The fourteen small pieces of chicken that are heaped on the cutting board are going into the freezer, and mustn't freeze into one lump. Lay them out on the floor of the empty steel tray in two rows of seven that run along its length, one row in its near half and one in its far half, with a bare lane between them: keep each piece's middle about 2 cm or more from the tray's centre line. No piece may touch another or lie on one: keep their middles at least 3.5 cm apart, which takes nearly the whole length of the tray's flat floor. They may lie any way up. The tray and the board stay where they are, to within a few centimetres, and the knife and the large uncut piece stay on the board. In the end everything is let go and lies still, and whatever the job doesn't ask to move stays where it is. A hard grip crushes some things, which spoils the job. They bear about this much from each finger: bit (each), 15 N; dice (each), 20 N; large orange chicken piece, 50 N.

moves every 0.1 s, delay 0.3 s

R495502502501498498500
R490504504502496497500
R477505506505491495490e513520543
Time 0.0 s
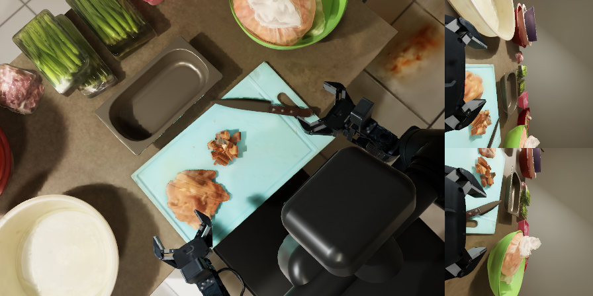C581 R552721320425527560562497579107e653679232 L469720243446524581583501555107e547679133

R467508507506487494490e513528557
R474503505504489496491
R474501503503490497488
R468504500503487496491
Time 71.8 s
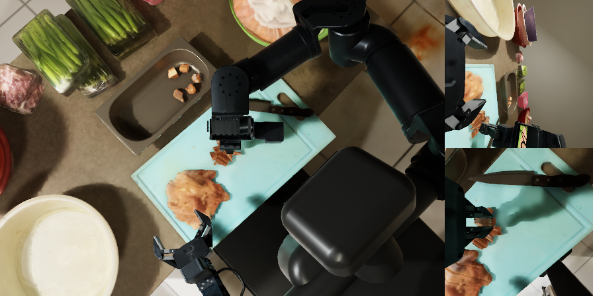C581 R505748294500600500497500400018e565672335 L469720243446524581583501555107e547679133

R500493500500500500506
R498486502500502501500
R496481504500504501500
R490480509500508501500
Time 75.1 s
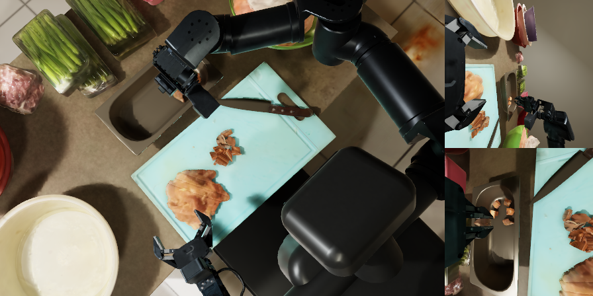C581 R463733333480596518430499429018e554663331 L469720243446524581583501555107e547679133

R495521503
R497523502
R498517501
R499514500
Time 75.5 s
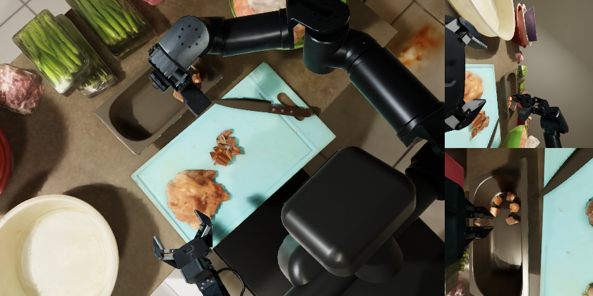C581 R460741337479596519428499430018e549665327 L469720243446524581583501555107e547679133

R499512501
R499511500
R499510500
R499509499
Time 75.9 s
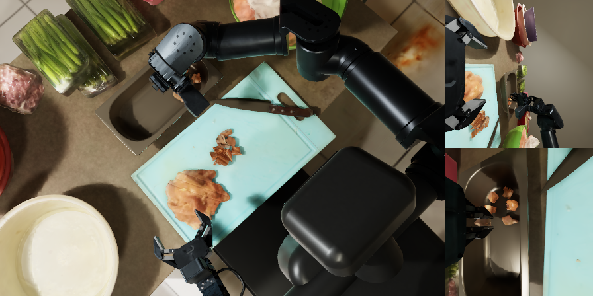C581 R459746338480596519428499430018e546666324 L469720243446524581583501555107e547679133

R500507499
R499506499
R499507500
R500506499501500500514
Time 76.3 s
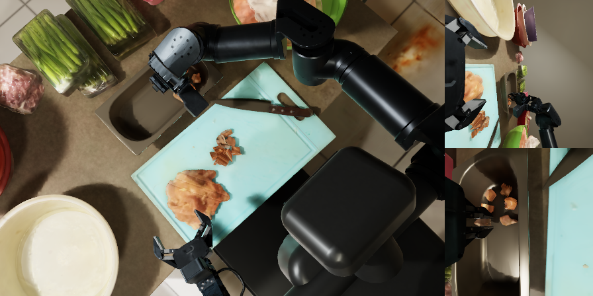C581 R458749338480596519428499430018e545667322 L469720243446524581583501555107e547679133

R501504499501500500505
R501503498
hold
hold
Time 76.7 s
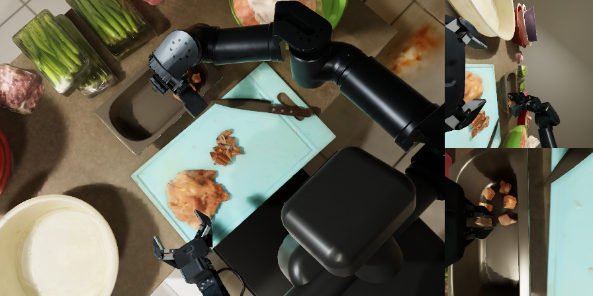C581 R458751338480596520428499430026e544668321 L469720243446524581583501555107e547679133

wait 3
R501496499
R501493499
R503482497499500500506
R504472496499500500506
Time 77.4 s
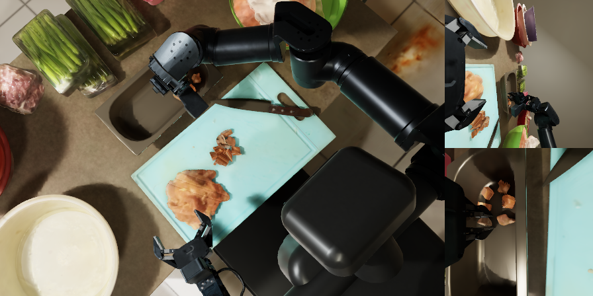C581 R458751338480596520428500430024e545668322 L469720243446524581583501555107e547679133

R507463493500499500508
R510461490500499500505
R515470483499495499500
R520479478499493498500
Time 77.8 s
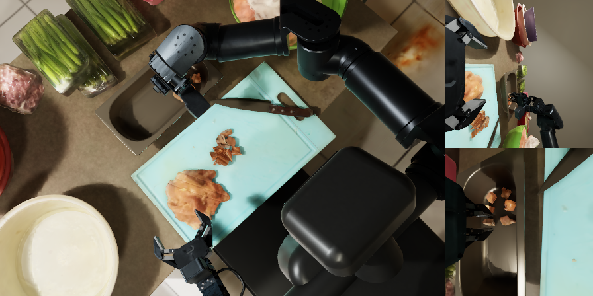C581 R461742336482596520428501430030e549666326 L469720243446524581583501555107e547679133

R517488482499494498500
R518494482499493497500
R523498478499491496500
R525500474498491496500
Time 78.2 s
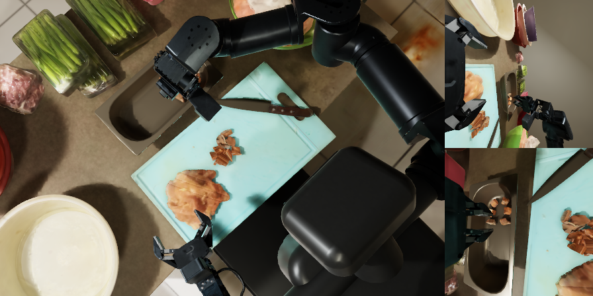C581 R468733328483597517434501425032e556664332 L469720243446524581583501555107e547679133

R526502474498491495500
R526503474498490495500
R525503474498490496500e510510503
R525505475498491496500e511512502
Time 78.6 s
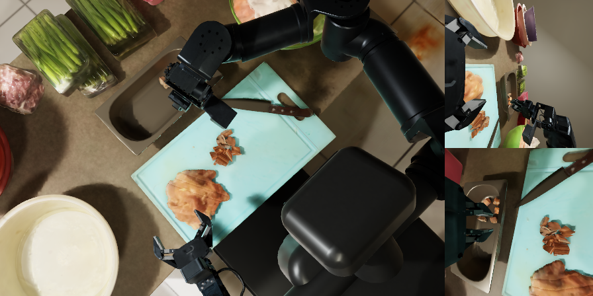C581 R477733319487598514443504418032e561665335 L469720243446524581583501555107e547679133

R525507473497491496500
R525508474497490496500
R526509474497490496500
R526510474497490496500
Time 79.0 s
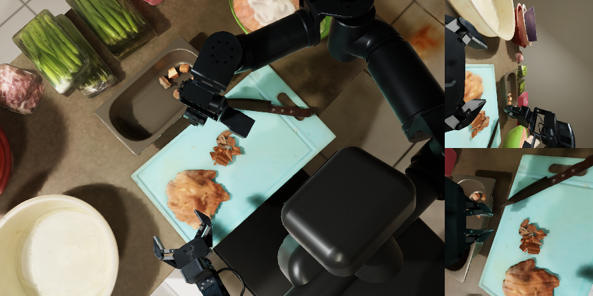C581 R487734308491599509455504411032e564668336 L469720243446524581583501555107e547679133

R525509476497491496500
R515506485499495497500
R512505488499496498500
R512504487498495498500
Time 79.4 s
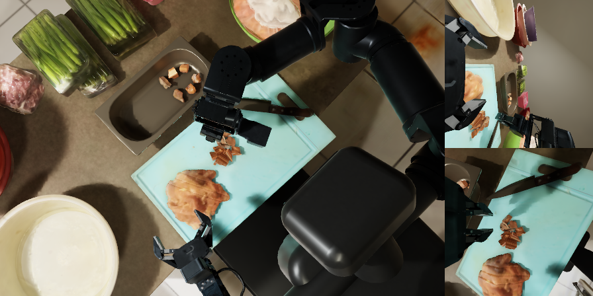C581 R497738298495600505468503405032e567670336 L469720243446524581583501555107e547679133

R514505486498495498500
R511504489499496499500
R509503491499497499500
R507503494499497499500
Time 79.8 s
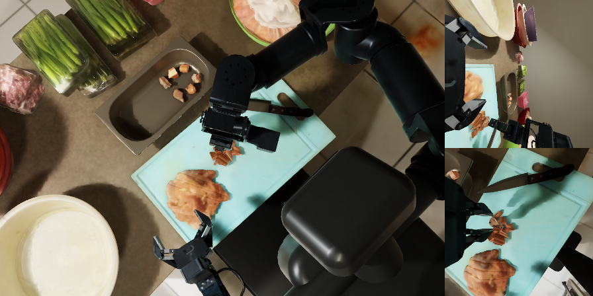C581 R502739294497600503474502404032e568671336 L469720243446524581583501555107e547679133

R506502495
R505502495499498499500
R505502494
R506502494499498499500
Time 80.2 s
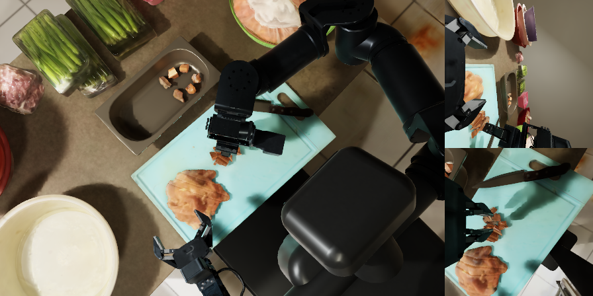C581 R505741291498600501478501403032e569672336 L469720243446524581583501555107e547679133

R504502496
R502501499
hold
hold
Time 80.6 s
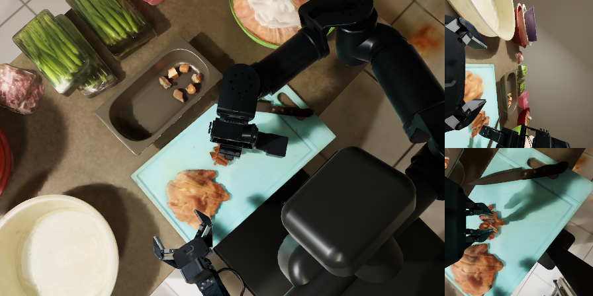C581 R506741289499600501480500402032e569673336 L469720243446524581583501555107e547679133

hold
R504501499500500500506
R507503498500500500506
R513507497
R518510496
R518514496
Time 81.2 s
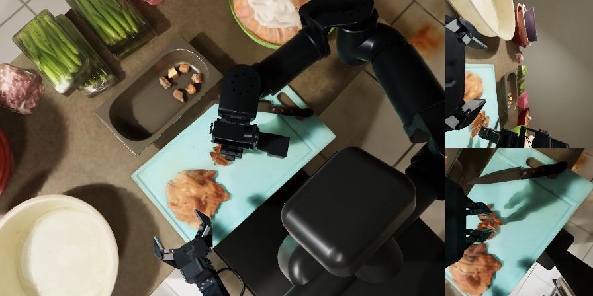C581 R508742288499600500480500402037e570674336 L469720243446524581583501555107e547679133

R514516497
R506516499
R500514500
R495509501
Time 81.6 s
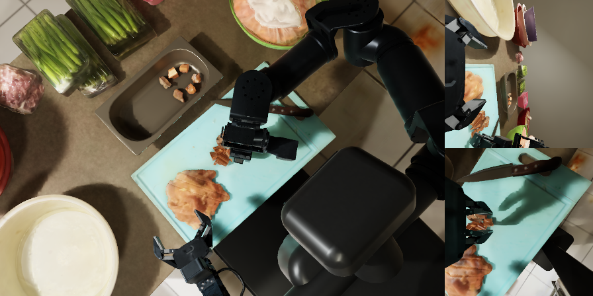C581 R514747287499600501480501402037e574676336 L469720243446524581583501555107e547679133

R493505500
R494502501
R495501501
R497500501501500500495
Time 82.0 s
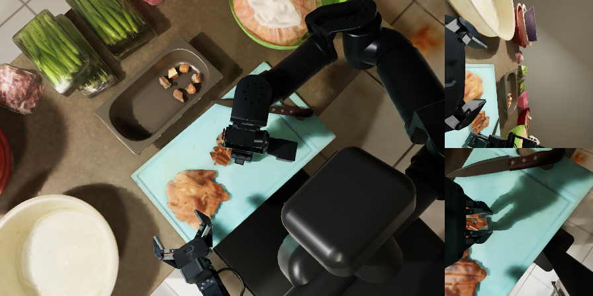C581 R513751287499600500480500402037e574678336 L469720243446524581583501555107e547679133

R498499501501500500495
R499499501500500500490
R499499500500500500490
R499500501500500500490
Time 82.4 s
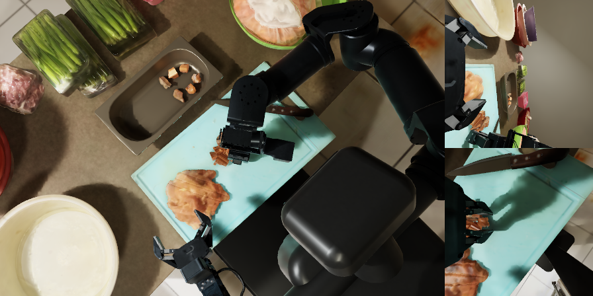C581 R512751288500600501480501402034e573678335 L469720243446524581583501555107e547679133

R498500501500500500490
R499500500500500500490
R499499500500500500490
R500499500500500500491
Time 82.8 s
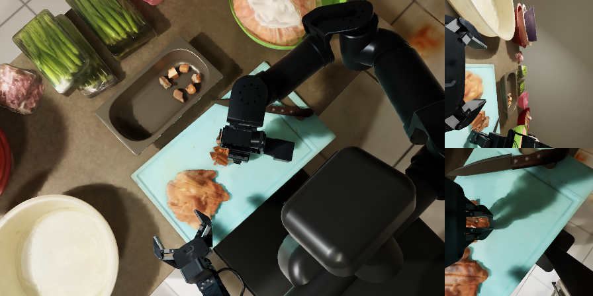C581 R512751288500600501480501402022e573678335 L469720243446524581583501555107e547679133

R500500500500500500492
R500500500500500500495
R500500500500500500495
R500496500500500500505
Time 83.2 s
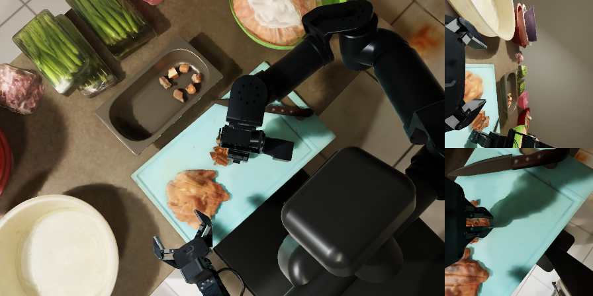C581 R511751288500600501480501402017e573678335 L469720243446524581583501555107e547679133

R500492500
R498484502
R496477503500502501500
R488473509501507501500
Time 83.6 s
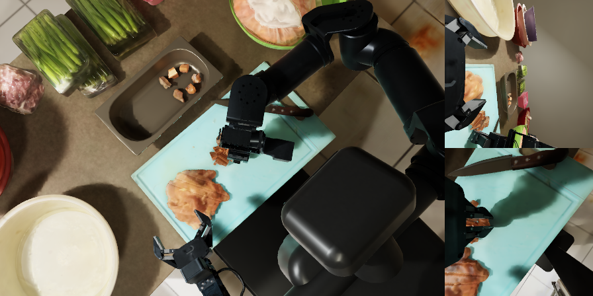C581 R512749287500600500480500402017e573676336 L469720243446524581583501555107e547679133

R482473514501510501500
R473474521501515502500
R468475524501518502500
R467475525501519502500
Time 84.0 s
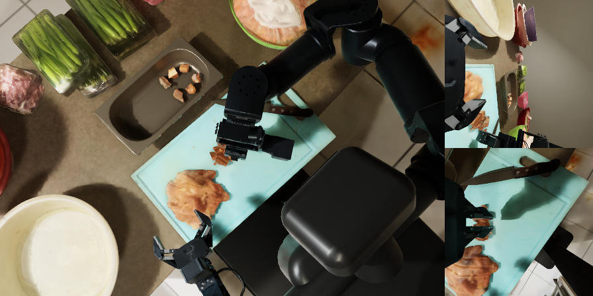C581 R508740290500600501472501404017e572673337 L469720243446524581583501555107e547679133

R467476525501519502500
R474481520501514501500
R482487513501509501500e491485501
R488491508500507501500e494485502
